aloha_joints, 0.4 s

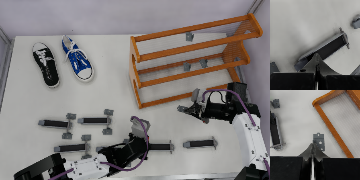R joints -13 82 60 -52 -60 -77, 298 -241 155, 32 81 -48, 94 -33 6, 2. L joints -66 105 48 20 -13 -40, 198 -101 34, 52 -62 -58, -46 -78 42, 0. Camera 7 2 1003, 41 -5 -91, -4 -100 4
[-1.159, 1.830, 0.839, 0.342, -0.231, -0.702, 0.00, -0.233, 1.431, 1.040, -0.912, -1.050, -1.349, 0.02]

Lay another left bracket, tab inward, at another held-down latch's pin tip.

[-1.162, 1.837, 0.840, 0.313, -0.237, -0.699, 0.00, -0.201, 1.433, 0.838, -0.919, -1.090, -1.554, 0.00]
